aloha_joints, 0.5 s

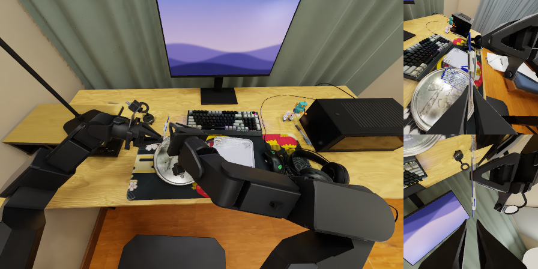R joints -100 46 74 -127 34 53 11, 562 -73 265, 80 58 -16, -42 73 54, 17. L joints 73 -30 -55 94 107 -10 -59, 560 -13 197, 0 -93 -38, -92 -15 37, 7. Torso joints 197. Base. Camera 298 -163 594, 58 2 -81, 3 -100 0
[1.278, -0.524, -0.953, 1.646, 1.864, -0.174, -1.023, 0.07, -1.744, 0.798, 1.293, -2.214, 0.586, 0.921, 0.195, 0.17, 0.197, 0.000, 0.000, 0.000]

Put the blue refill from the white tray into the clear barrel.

[1.278, -0.524, -0.953, 1.646, 1.864, -0.174, -1.023, 0.00, -1.721, 0.781, 1.073, -2.249, -0.213, 1.171, 0.881, 0.18, 0.197, 0.000, 0.000, 0.000]
